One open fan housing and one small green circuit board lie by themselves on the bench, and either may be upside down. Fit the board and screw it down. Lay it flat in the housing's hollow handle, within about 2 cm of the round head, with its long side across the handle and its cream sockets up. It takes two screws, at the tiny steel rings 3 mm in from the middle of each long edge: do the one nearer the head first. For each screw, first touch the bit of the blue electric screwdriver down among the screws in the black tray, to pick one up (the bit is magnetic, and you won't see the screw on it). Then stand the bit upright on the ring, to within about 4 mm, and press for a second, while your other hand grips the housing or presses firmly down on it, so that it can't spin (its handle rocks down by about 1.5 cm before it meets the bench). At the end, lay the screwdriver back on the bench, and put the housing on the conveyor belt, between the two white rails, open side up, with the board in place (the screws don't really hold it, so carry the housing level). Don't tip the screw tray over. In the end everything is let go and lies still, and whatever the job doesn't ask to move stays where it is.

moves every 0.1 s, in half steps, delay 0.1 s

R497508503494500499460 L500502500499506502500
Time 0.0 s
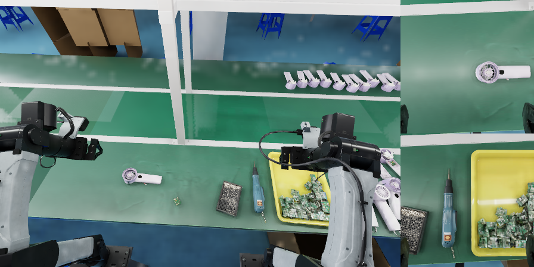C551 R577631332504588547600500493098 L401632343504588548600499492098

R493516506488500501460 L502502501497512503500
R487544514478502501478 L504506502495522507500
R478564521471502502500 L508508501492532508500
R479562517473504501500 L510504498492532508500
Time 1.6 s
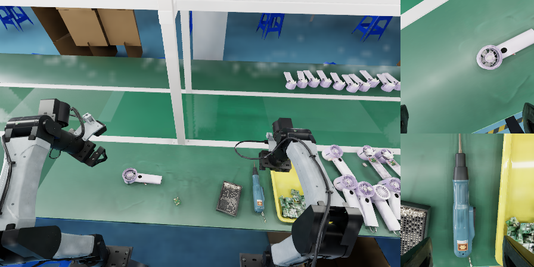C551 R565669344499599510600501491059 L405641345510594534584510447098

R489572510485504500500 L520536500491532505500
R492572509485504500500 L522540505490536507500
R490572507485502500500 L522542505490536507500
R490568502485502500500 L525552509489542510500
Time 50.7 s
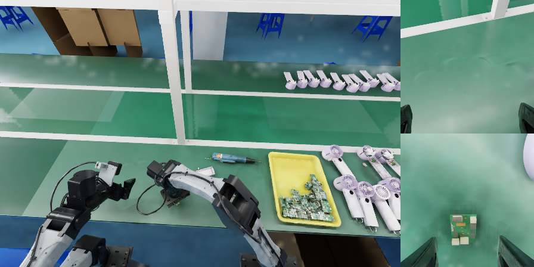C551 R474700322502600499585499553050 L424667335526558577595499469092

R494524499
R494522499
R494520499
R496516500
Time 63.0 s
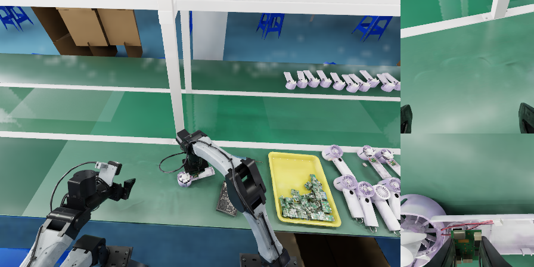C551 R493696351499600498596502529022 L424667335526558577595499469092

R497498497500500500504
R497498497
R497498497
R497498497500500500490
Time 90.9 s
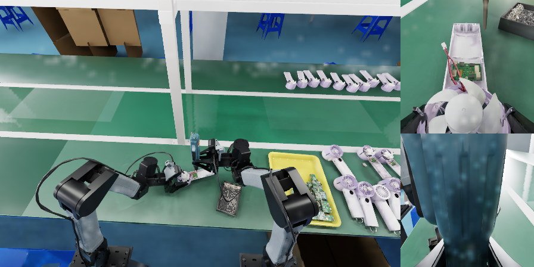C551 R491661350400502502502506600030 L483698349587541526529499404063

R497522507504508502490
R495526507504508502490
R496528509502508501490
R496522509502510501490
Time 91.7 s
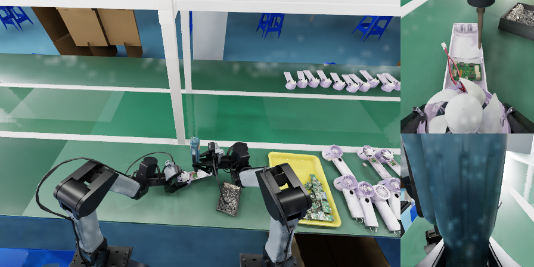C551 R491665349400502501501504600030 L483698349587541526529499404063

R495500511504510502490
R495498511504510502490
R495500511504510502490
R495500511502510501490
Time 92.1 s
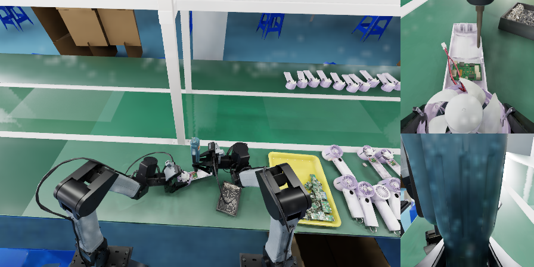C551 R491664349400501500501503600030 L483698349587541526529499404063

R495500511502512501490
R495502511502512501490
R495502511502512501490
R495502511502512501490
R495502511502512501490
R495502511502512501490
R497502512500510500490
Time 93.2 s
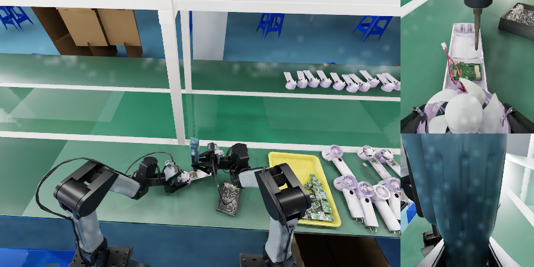C551 R490665349400501503503502600030 L483698349587541526529499404063

R501500507
R501500507
R501500507
R501498507
R500500504
hold
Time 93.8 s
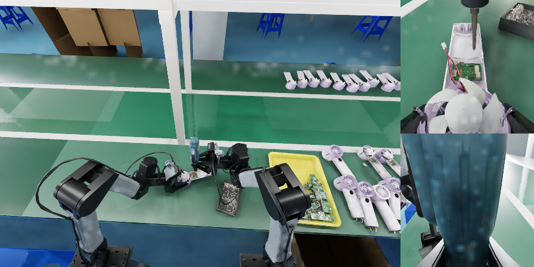C551 R490665350400501504504502600030 L483698349587541526529499404063

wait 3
R499502502
R497504501
R495508502
R490514502
R490512502
R490514502
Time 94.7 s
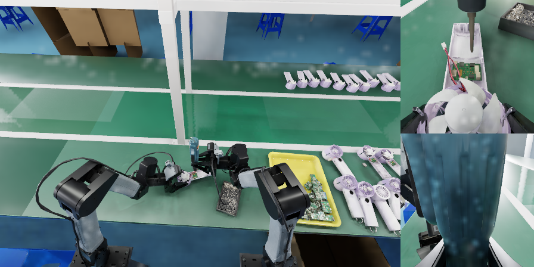C551 R490666350400501505505503600030 L483698349587541526529499404063

R489512504
R489510504
R489510504
R489506504
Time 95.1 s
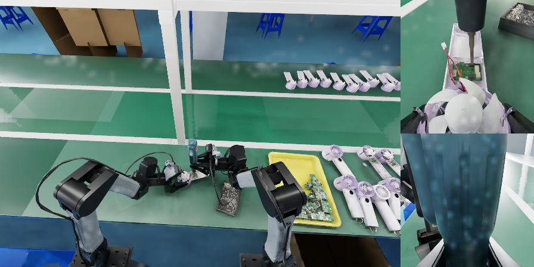C551 R488669350400502505505504600030 L483698349587541526529499404063

R491502505
R493500506
R496496505
R498494505
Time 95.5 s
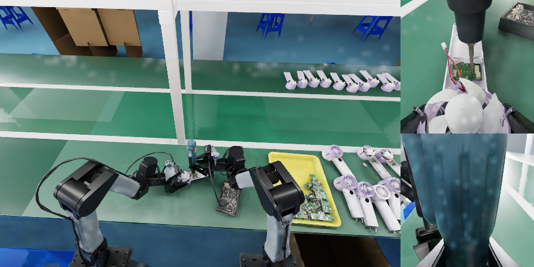C551 R488670350400502505505504600030 L483698349587541526529499404063

R498494505
R498494505
R498494505
R498494505
R498494505
R498494505
R498494505
R498494504
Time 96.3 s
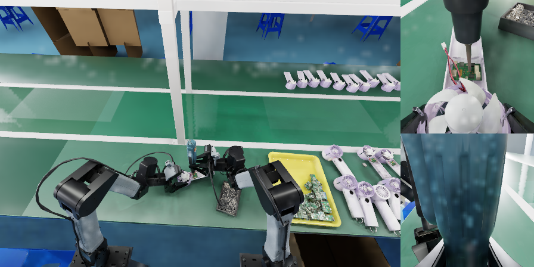C551 R488669351400501505505503600030 L483698349587541526529499404063

hold
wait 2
R501502498
R501504498
R501508498
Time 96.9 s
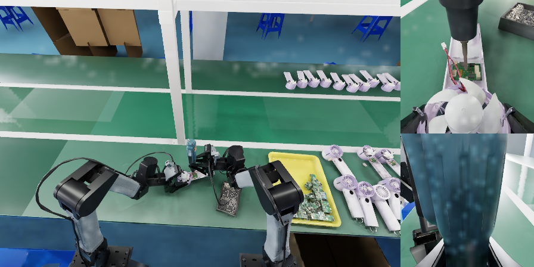C551 R487669351400501505505502600030 L483698349587541526529499404063

R501512498
R501512498
R501512498
R501508498
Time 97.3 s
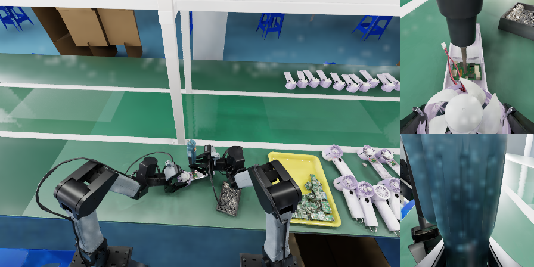C551 R487671351400501505505502600030 L483698349587541526529499404063

R502504496
R502502496
R502502496
R502502496
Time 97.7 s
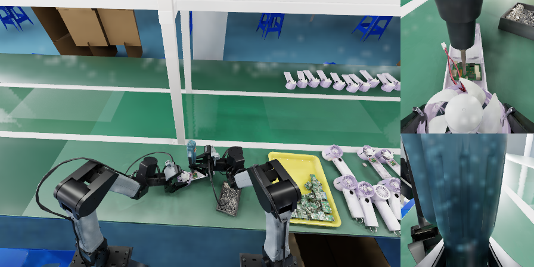C551 R487671351400501505505502600030 L483698349587541526529499404063

R502504496
R502504496
R502502496
R502504496
R502504496
R502504496
R502504496
R502504496
R501504498
R501504498
R501504498
R501504498
R501506498
R502506496496500498490
R502512496493500497490
R502518496489500495490
R502524495487500494490
R502528495485500494490
R503538493479500493490
R504548491474500491490
R505558489468500488490
R506570487463500486490
R506574487461500485490
R506576485459500484490
R506576485459500484490
R506576485459500484490
R506576485461500485490
R506574485461500485490
R506574485461500485490
R506576485458500486490
R506576485458500486490
R506576485459500484490
R506576485459500484490
R506576485459500484490
R506572485461500485490
R506570487463500486490
R505556489470500489490
R504544491475500491490
R503528493485500495490
R502512496495500498490
R501506498496500498490
R501500498500500500490
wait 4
R501500498
R503498499502500501490
R501490498505500502490
R501482498509500504490
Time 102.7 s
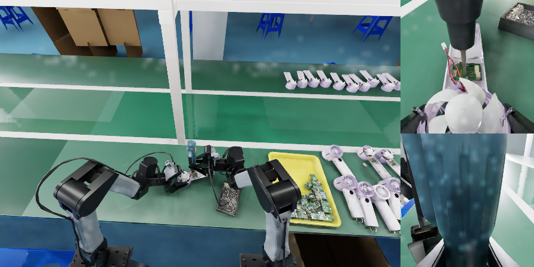C551 R487671351400501505505501600030 L483698349587541526529499404063

R501464498511500505490
R501446498512500503490
R501418498512500503490
R501388498514500504490
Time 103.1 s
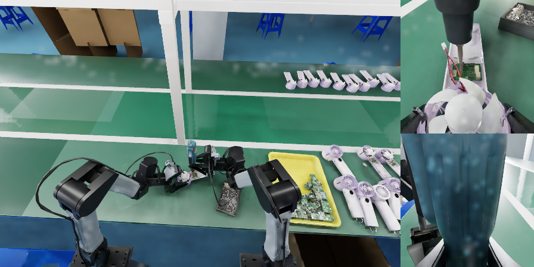C551 R487668351400500505505499600030 L483698349587541526529499404063

R505370498514504504490
R510366498510506502490
R534384487502514496490
R557400479495520491490
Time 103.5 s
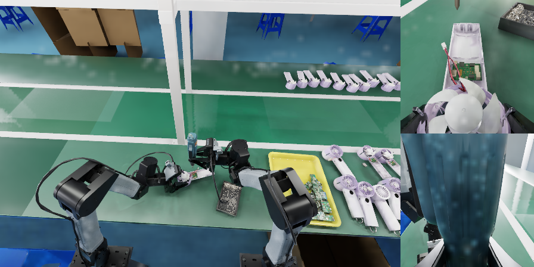C551 R488650349400498505505493600030 L483698349587541526529499404063

R577432473491524490490
R587470470485526489490
R586504468481524488490
R555518478481516489490
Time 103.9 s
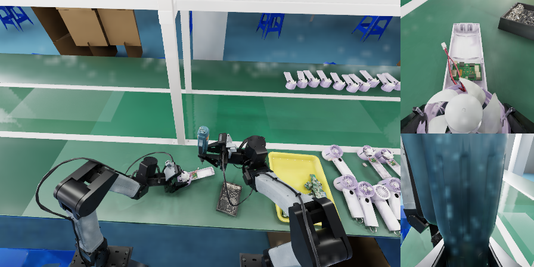C551 R501639343401501516516492598030 L483698349587541526529499404063

R556520477484514491490
R561518470488512493490
R576520457488514493490
R557508464493508495490
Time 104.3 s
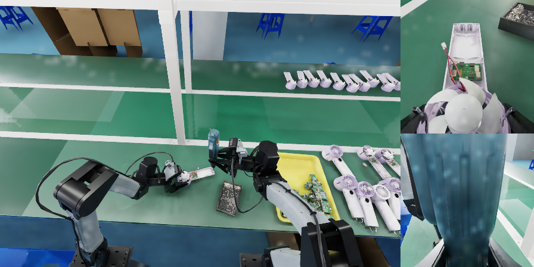C551 R511642341404506527527498596030 L483698349587541526529499404063

R551516459494506493490
R552530457492506492490
R561546450488508493490
R557560455488508493490
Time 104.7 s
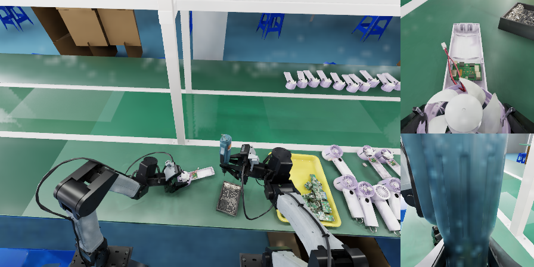C551 R521645337407510536536499593030 L483698349587541526529499404063

R538566458487504494490
R523566462486500496490
R510558467489498500490
R502544475496496500490
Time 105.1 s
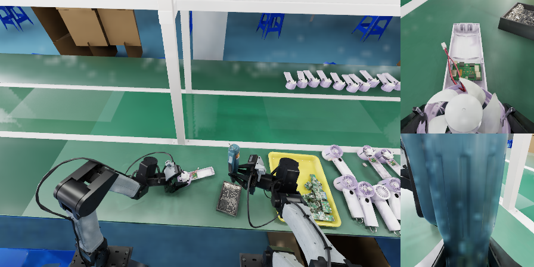C551 R527656333410516540542504591030 L483698349587541526529499404063

R500532480
R499522488504494502490
R499512493504494502490
R501510494504494502490
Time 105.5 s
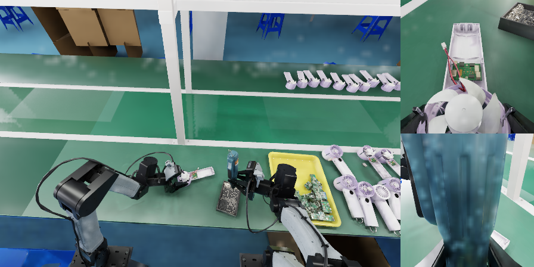C551 R527662331410518540542506591030 L483698349587541526529499404063

R500510491504494502490
R500510491503496503490
R500504491503494503490
R499496493503494503490
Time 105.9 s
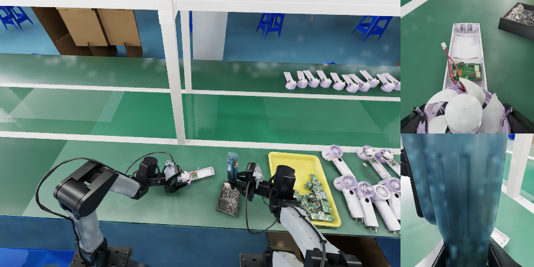C551 R527664331410518540542505591030 L483698349587541526529499404063

R498486495505494502490
R498482495507494503490
R498482495505494502490
R498484495505492502490
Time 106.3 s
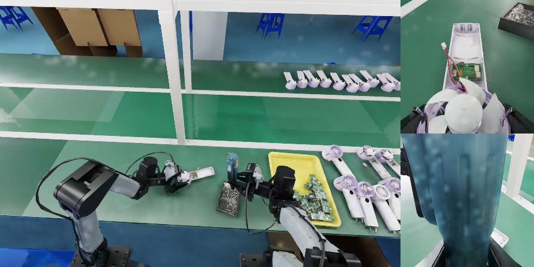C551 R527664332410517541542503591030 L483698349587541526529499404063

R499484493505492504490
R499484493503492503490
R497484492503494503490
R497486492503492503490
R497486492503492503490
R497486492503494503490
R497486492503492503490
R497486492503492503490
R497486492503492503490
R497486492503492503490
R497486492503492503490
R497486492502492505490
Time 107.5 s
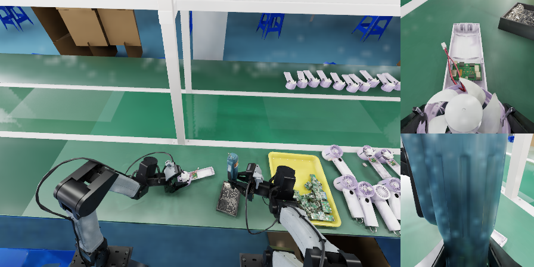C551 R527664332410517541542502591030 L483698349587541526529499404063

R497486492502492505490
R497486492502494505490
R497486492500492504490
R497488492500492504490
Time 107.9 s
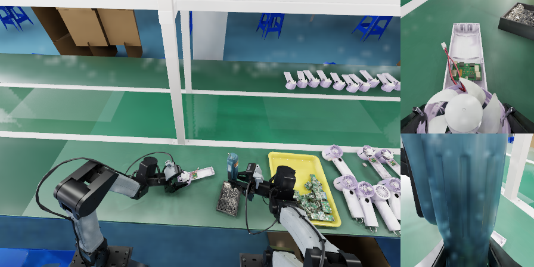C551 R527664332410517541542501591030 L483698349587541526529499404063

R497488492500492504490
R497488492500492504490
R495488491500492504490
R497488492498492504490
R497488492498492504490
R497496492500492504490
R497502492500492504490
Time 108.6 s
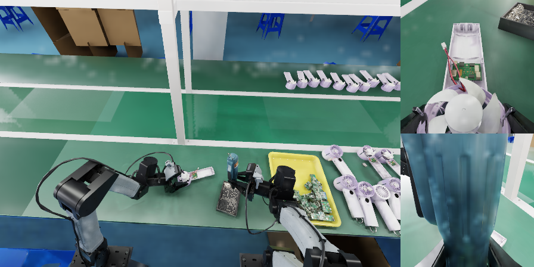C551 R527664332410517541542502591030 L483698349587541526529499404063

R497518492500492504490
R496532489500492504490
R495542487500492504490
R495542487502494505490
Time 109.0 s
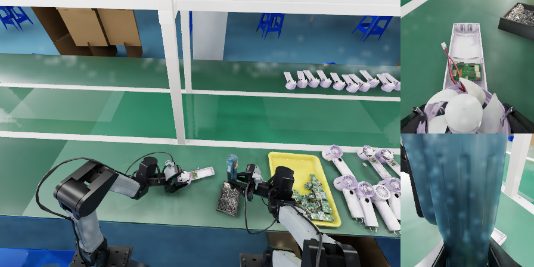C551 R527669332410517541542503591030 L483698349587541526529499404063

R496532489505494504490
R498526490505494504490
R500522491501496503490
R499526488495498502490
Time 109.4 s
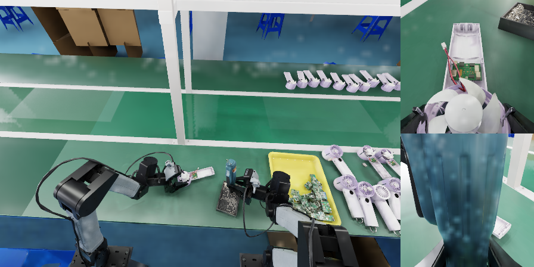C551 R527675332410517540541503591030 L483698349587541526529499404063

R499532487488500501490
R501538487482502501490
R503538488480504500490
R503538488481504498490
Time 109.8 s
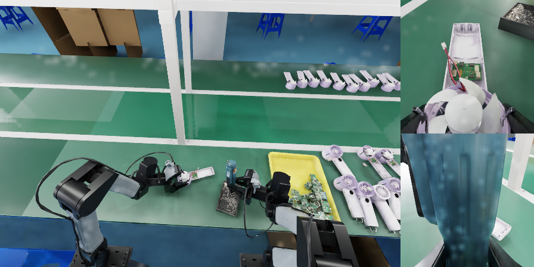C551 R527675332410515540541502591030 L483698349587541526529499404063

R503536488481504498490
R503534488483504499490
R500518489489500500490
R499504488496498500490
R496476489504494502490
R496450489512490503490
R495422491516488503490
R496400494516486503490
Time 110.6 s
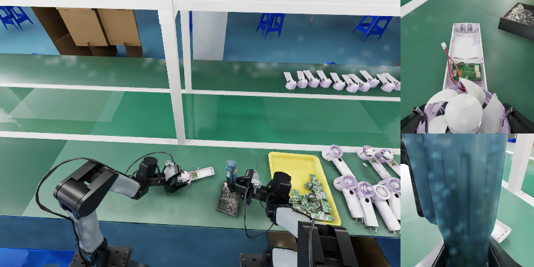C551 R527670331409514540540498592030 L483698349587541526529499404063

R494390493511486505490
R492392488504486506490
R476404494492482508490
R461410505485478509490
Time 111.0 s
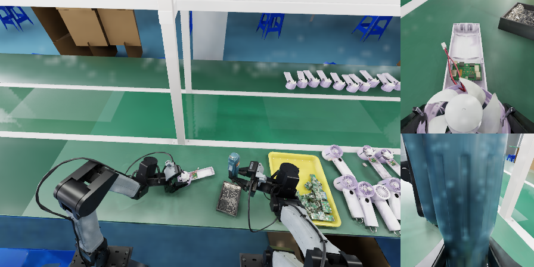C551 R527653333408509538536486592030 L483698349587541526529499404063

R442432518481476509490
R430456526480478511490
R426476533478480510490
R426486544483486508490
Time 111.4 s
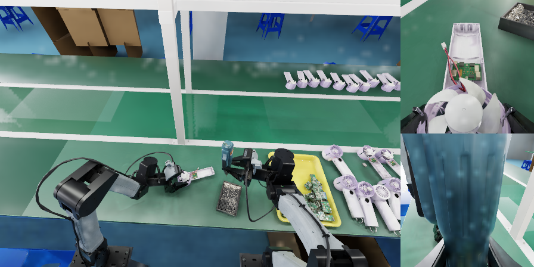C551 R516645336403508524523494597030 L483698349587541526529499404063

R427480553492490508490
R425480557499492506490
R448478545502496505490
R450488544504494506490
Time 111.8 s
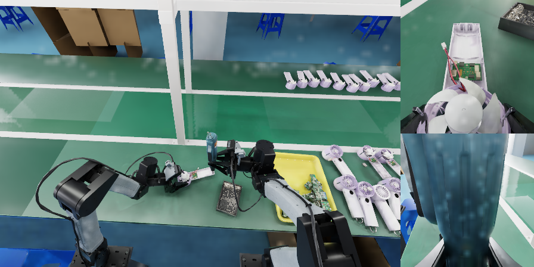C551 R504647343401507515516502599030 L483698349587541526529499404063

R448498545505492509490
R433508549503488508490
R438530543500488509490
R450538535503490508490
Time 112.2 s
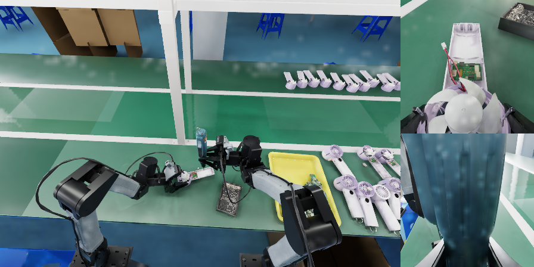C551 R495653349400505508509505599030 L483698349587541526529499404063

R469524526507494510490
R482522516508496508490
R490514509510498507490
R494514504511498505490
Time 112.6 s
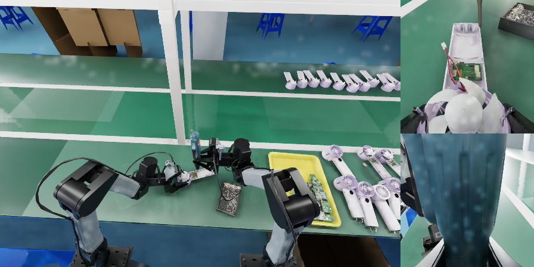C551 R492661352400504506507507600030 L483698349587541526529499404063

R495510502509498504490
R496516498
R495520496
R497522497500498500490
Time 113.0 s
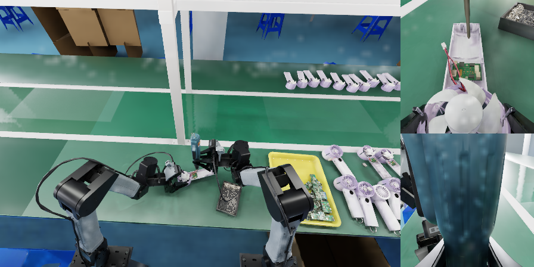C551 R492664352400502506506503600030 L483698349587541526529499404063

R498524495
R498522495
R498518495
R498518495
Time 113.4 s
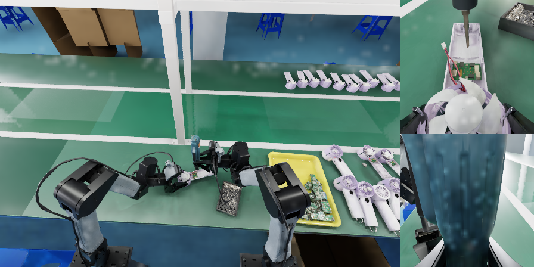C551 R492666352400502505505504600030 L483698349587541526529499404063

R498508495502500501490
R497502497
R497498497504500502490
R497496497
